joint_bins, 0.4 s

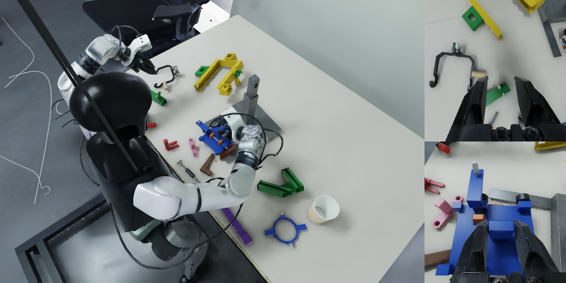R joints -71 -35 52 32 33 13 65, 323 9 67, -6 79 -60, 100 8 -1, 26. L joints -1 87 37 0 -47 68 -51, 268 318 161, 61 -26 -74, -32 -94 7, 31. Camera -35 -357 824, 34 40 -85, 76 -65 0

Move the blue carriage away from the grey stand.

130 123 123 108 134 142 112 0 128 128 128 128 128 128 128 99
